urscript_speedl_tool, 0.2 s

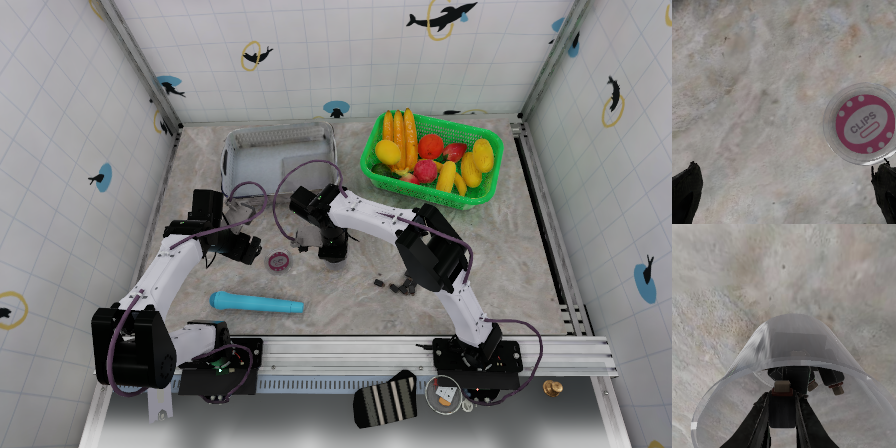R -50 918 422, 1 100 0, 8 0 100, 13. L -286 873 436, 17 91 36, 91 0 -42, 92. Camera 971, -5 87 49, 100 5 0

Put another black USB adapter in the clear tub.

speedl(in_tool([-0.001, 0.002, -0.002, -0.01, 0.00, -0.05]), a=5) # right
rq_move(181) # right
speedl(in_tool([0.000, 0.000, 0.000, 0.00, 0.00, 0.00]), a=5) # left
rq_move(0) # left
